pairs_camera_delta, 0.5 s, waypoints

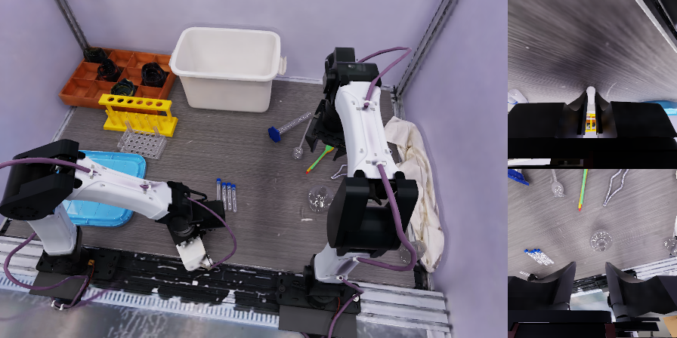R 173 -46 764, 12 31 94, 89 38 -24, 51. L -204 136 880, -14 30 94, -88 40 -26, 11. Camera 828, 0 -53 -85

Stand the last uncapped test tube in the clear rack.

R: position x=+2 y=+14 z=+8 rotation rx=-2.9 ry=-0.3 rz=+10.7 grip=-1 | L: position x=+10 y=-20 z=-23 rotation rx=+0.8 ry=+6.0 rz=-4.7 grip=-11
